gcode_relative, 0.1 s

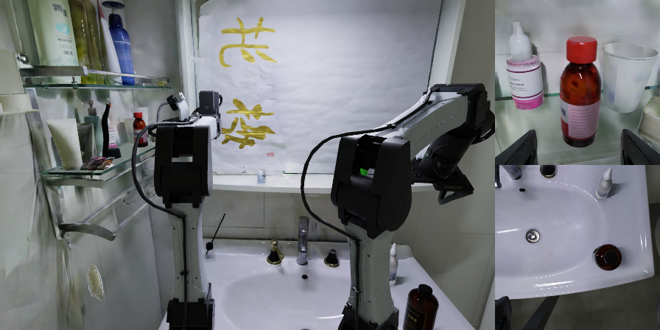R 194 -326 418, 46 -1 -89, -6 -100 -1, 98. L 387 350 544, 17 98 -6, 98 -17 1, 56. Camera -402 19 665, 96 7 -28, 7 -100 -1

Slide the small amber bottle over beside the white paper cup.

T2 G91 G1 X2.0 Y13.3 Z1.9 A0.2 B-0.1 C-0.2 S56.3
